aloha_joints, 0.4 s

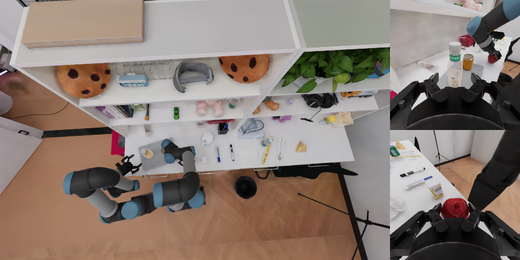R joints -178 -78 130 -105 -124 144, 282 -216 70, -49 -58 -65, -76 64 0, 72. L joints -176 -59 158 -241 -139 31, 346 191 159, 56 -72 -40, -79 -61 0, 85. Camera 123 -230 1553, 27 -4 -96, -14 -99 0
[-3.077, -1.029, 2.763, -4.207, -2.428, 0.541, 1.00, -3.100, -1.353, 2.275, -1.829, -2.162, 2.513, 0.84]

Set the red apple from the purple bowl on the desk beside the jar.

[-3.077, -1.029, 2.763, -4.207, -2.428, 0.541, 1.00, -3.087, -1.361, 2.250, -1.795, -2.155, 2.527, 1.00]
